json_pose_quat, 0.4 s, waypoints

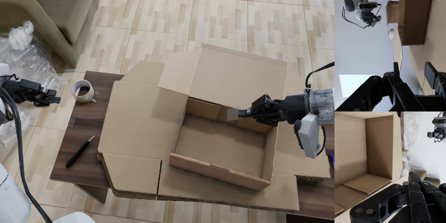R 422 -115 311, 6 85 -52, 7 51 85, 1. L 455 483 212, 2 -100 -3, -1 3 -100, 42. Camera 59 49 966, 46 6 -89, 14 -99 0
{"right": {"position": [0.422, -0.115, 0.311], "rotation": [0.007, 0.046, 0.870, 0.491], "gripper": 0.001}, "left": {"position": [0.455, 0.483, 0.212], "rotation": [0.002, -0.010, 0.717, -0.697], "gripper": 0.042}}

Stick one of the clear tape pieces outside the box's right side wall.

{"right": {"position": [0.410, -0.281, 0.266], "rotation": [0.011, 0.065, 0.943, 0.326], "gripper": 0.000}, "left": {"position": [0.456, 0.572, 0.065], "rotation": [-0.001, -0.001, 0.707, -0.707], "gripper": 0.041}}
